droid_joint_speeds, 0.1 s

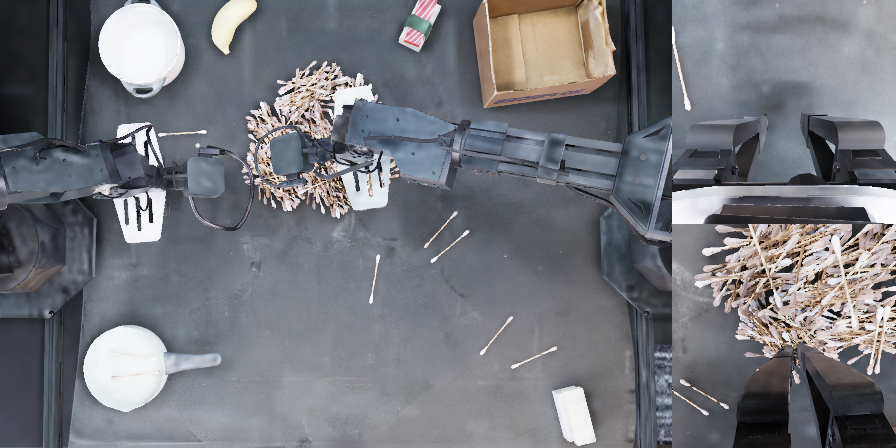R joints -15 26 -4 -1 68 -22, 120 -27 51, 1 -1 -100, 99 13 1, 0. L joints 21 -11 54 0 47 16, 79 274 31, -1 1 -100, -100 -8 1, 28. Camera -9 7 858, 5 1 -100, 0 -100 -1

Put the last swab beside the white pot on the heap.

[0.00, 0.00, 0.00, 0.00, 0.01, 0.00, 0.64, 0.13, 0.07, -0.08, 0.01, 0.01, 0.09, 0.56]
